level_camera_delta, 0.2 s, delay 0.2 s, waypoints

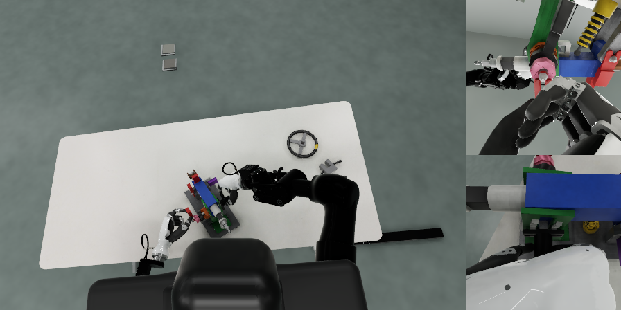R -47 1120 325, -37 77 -52, -51 30 81, 21, tips -36 125 220, -31 162 204, -40 120 159, -60 125 150, -80 130 142. L -166 1078 268, 75 -31 59, -50 32 81, 21, tips 36 126 222, 32 164 207, 41 123 159, 61 128 151, 82 135 145. Camera 1224, -1 91 41, 100 2 0

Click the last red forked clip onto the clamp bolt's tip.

R501500500500500500479t500499500i500499500m500500500l500500500 L501502499499501499479t500500500
